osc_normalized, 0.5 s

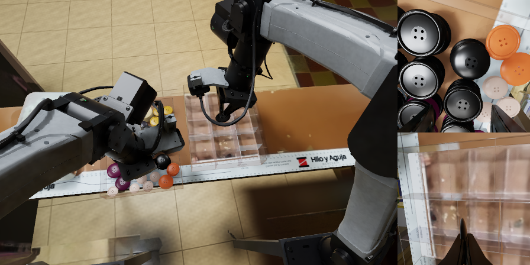R 324 -74 95, -25 21 -95, 97 0 -25, 4. L 240 116 55, 10 -15 -98, -95 -31 -5, 47. Camera 68 40 558, 41 -10 -91, -12 -99 5

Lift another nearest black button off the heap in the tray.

[0.003, -0.002, 0.003, 0.008, 0.003, -0.002, 1.00, -0.001, 0.000, 0.000, 0.000, -0.002, 0.001, 0.03]
